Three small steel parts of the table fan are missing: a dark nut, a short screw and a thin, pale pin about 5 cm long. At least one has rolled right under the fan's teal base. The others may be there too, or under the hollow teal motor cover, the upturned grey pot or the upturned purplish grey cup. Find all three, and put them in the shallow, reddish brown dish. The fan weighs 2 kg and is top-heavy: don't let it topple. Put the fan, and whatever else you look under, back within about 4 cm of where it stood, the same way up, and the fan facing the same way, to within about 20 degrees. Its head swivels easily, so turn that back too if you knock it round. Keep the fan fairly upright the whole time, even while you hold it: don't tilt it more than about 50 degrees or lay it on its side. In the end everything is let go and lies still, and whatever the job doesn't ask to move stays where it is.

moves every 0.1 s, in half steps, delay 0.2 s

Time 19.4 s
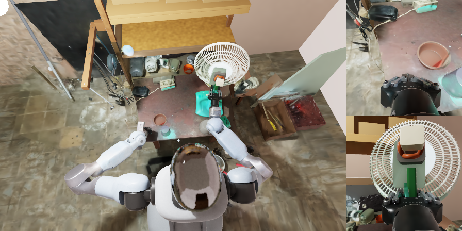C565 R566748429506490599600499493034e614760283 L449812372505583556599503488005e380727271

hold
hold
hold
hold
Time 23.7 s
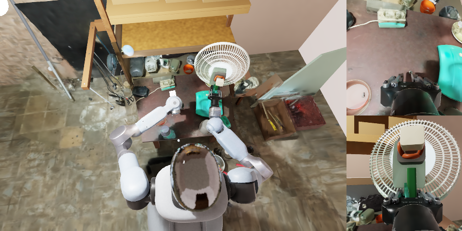C565 R566748429506490599600499493034e614760283 L509796407508592539599488509025e424734326

L501540499e504490507
L503512497
L507496501
L508498500
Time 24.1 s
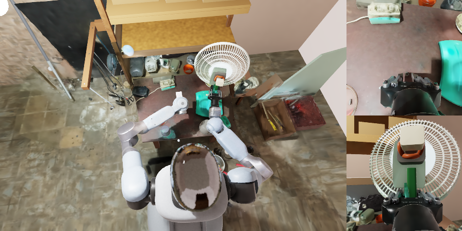C565 R566748429506490599600499493034e614760283 L513805410504592538599492508026e432733330

L508500497
L508498497
L507498498
L506500500
L504500498
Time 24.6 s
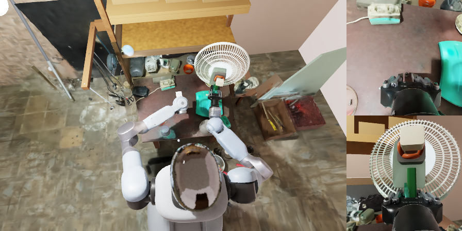C565 R566748429506490599600499493034e614760283 L513804410504592538599492508026e432733330

hold
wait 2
L500514500
L499526501
L496532502
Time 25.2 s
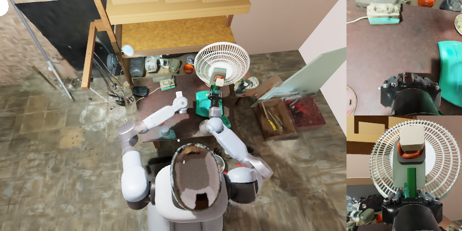C565 R566748429506490599600499493034e614760283 L514804410505592538599491508026e432733330

L497528503e504490507
L499522504500500503494e502484510
L495514506502500504494
L497508503500500500489
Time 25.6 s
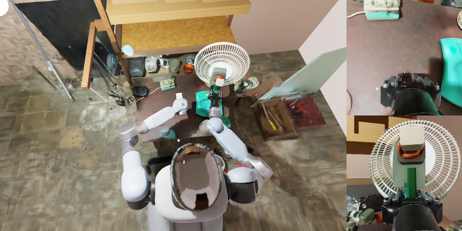C565 R566748429506490599600499493034e614760283 L514810410505592538599491507026e433733330

L497504500500500500489
L496502502500500500490
L496502502500500500492
L494502500500500500493
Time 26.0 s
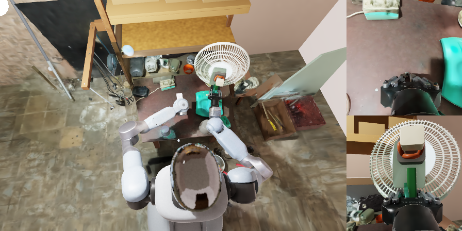C565 R566748429506490599600499493034e614760283 L514811410505592538599492507014e433732331

L494502500500500503495
L496502502500500503495
L500502500500500500504
L499500499
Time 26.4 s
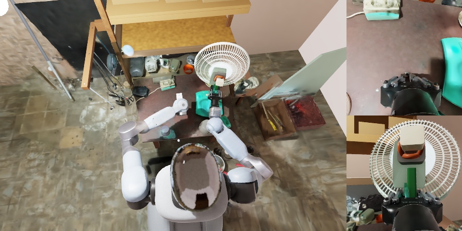C565 R566748429506490599600499493034e614760283 L514811411504592538599492507013e433732331

hold
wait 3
L491480495
L483460492
L463438484
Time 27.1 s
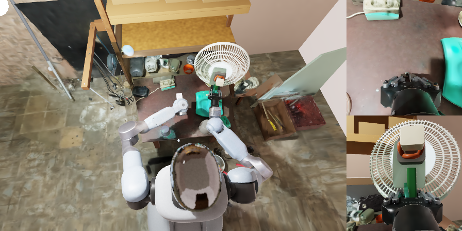C565 R566748429506490599600499493034e614760283 L513811410504592538599492507013e432732331

L445426476
L422448463504502496500
L411470455505504494500e391472447
L399490444501504496500e389472434
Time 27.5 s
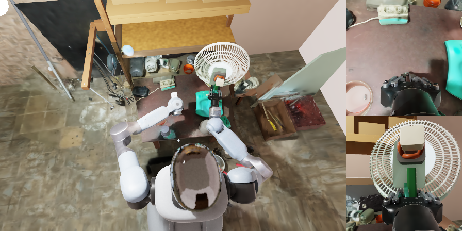C565 R566748429506490599600499493034e614760283 L503801405504592538599492508013e421728327

L400494442501504496500
L408500446503504494500
L408506449
L447530472
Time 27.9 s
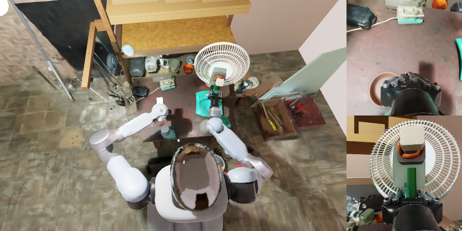C565 R566748429506490599600499493034e614760283 L482799395508591540599489505013e400724314

L483550495
L501554499
L500542500
L501518501501500499514
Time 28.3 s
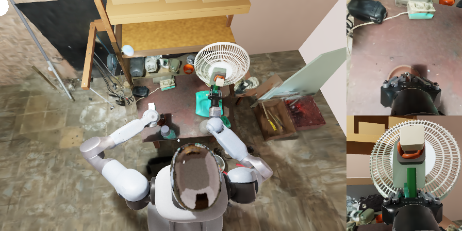C565 R566748429507490599600499493034e614760283 L472805390509591540599488504013e392723305

L503504500501500499510
L501498501501500499507
hold
hold
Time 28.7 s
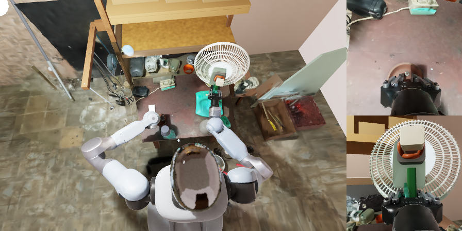C565 R566748429506490599600499493034e614760283 L472809390510591540599487504022e393725305

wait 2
R500478500 L500478500
R500454500 L498456496
R493430499 L500438492501502501500
R486406498507500501490 L502432486
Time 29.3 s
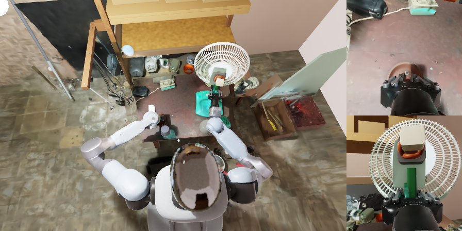C565 R566748429507493600600498493034e614760284 L472806389510591540599487505022e391723304

R449404493511496502490 L509440470506508503512
R415406489516494504490e450526527 L513448460510514504512
R386420490516490504490e433534530 L519460444509518505520
R387434492514492505490 L521468440510518507514
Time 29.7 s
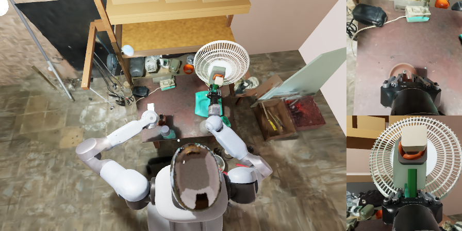C565 R561744428508497600600497492034e612760286 L472796385510590542599489501029e389720302

R397438499513494504490 L522472438510518507521
R398438503513494504490 L520474434510518507515
R397436508514494502490 L520474434510518507522
R397438510514494502490e425512539 L522476433507518507515
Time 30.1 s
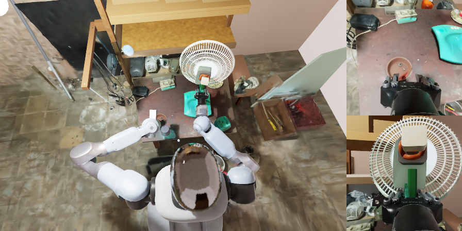C565 R539743427503497600600497497034e598766291 L475789374511587548599494488052e385717297

R400440516513494504490e425506542 L521490440507518507520
R400444519511492505490 L521502446509518505514
R426464515513494504490 L514526464504510504510
R452484510513498504490 L511542485
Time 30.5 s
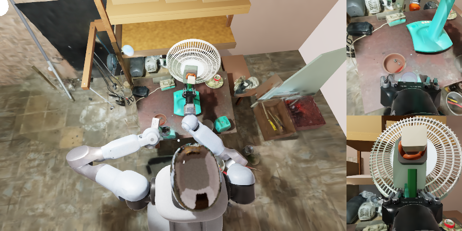C565 R519743430499496600600497501034e585768298 L479785362513584553597501476076e382716293

R480498506511500502490 L506530497
R490500502510500504490e509492514 L501514499
R496496499509498503490e516490515 Le499488507
R494502500506498500490 Le499486507
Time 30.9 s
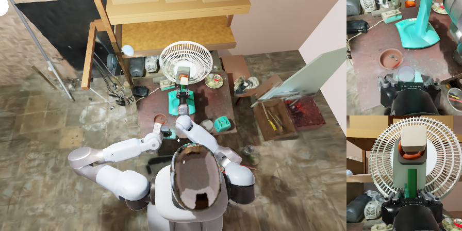C565 R511748432498493600600498502034e579769300 L480790359513583554596502473083e382717292

R496500499503498500531
R496500499501498499531
R496498499501498501528e510490512
R496494499501498501511e510492512
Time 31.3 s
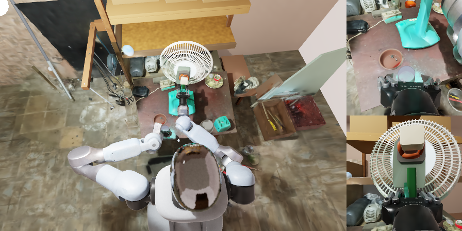C565 R511748432498490600600499502044e580768302 L480791359513583554596502473083e382716293

R494488500
R494490497
R496492499
R497496500
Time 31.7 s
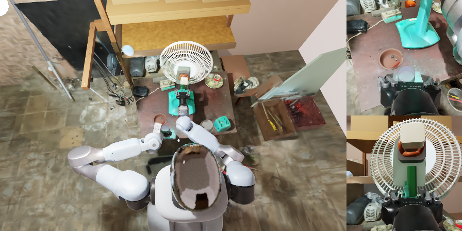C565 R511749432497490600600498503064e582767303 L480791359513583554596502473083e382716293

hold
hold
hold
hold
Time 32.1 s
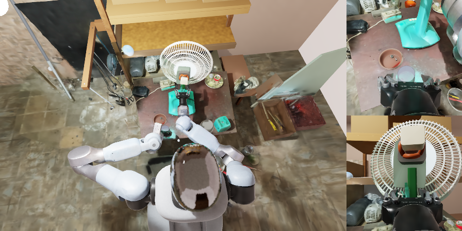C565 R510748432497490599600499503064e582767302 L480791359513583554596502473083e382716293

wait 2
R501506479
R500512459
R499516422
R499512398
R503516382497492497500
R510518381493488493500
